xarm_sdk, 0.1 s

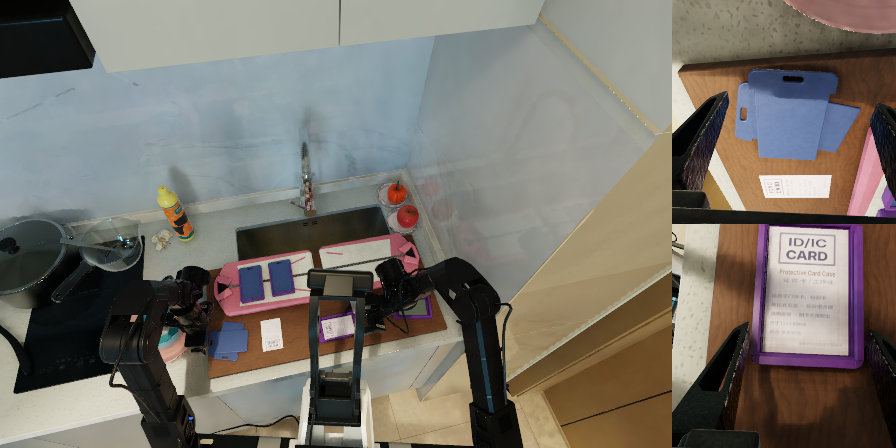R 298 -43 31, -18 73 -66, 97 24 1, 66. L 232 338 66, -1 0 -100, 99 11 -1, 82. Camera -104 2 1071, 57 1 -82, 4 -100 1
right.set_servo_cartesian([297.6, -43.0, 31.1, 179.4, -48.5, 104.5])
right.set_gripper_position(609)
left.set_servo_cartesian([232.4, 338.2, 65.9, -179.4, 0.1, 96.5])
left.set_gripper_position(754)

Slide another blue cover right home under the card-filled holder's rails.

right.set_servo_cartesian([297.6, -43.1, 31.1, 179.6, -48.5, 104.3])
right.set_gripper_position(479)
left.set_servo_cartesian([231.0, 337.4, 64.0, -179.2, 0.2, 96.3])
left.set_gripper_position(749)
